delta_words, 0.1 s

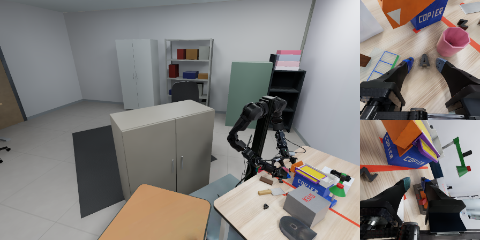R 679 744 848, 88 32 -36, 2 -77 -63, 23. L 817 827 1030, -5 57 -82, -100 0 6, 52. Camera 843, 0 39 92, 100 0 0

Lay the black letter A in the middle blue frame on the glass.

R left 6 down 6 away 7 tipaway 9 cw 3 tipleft 1 open 1 L right 0 tipaway 0 open 1
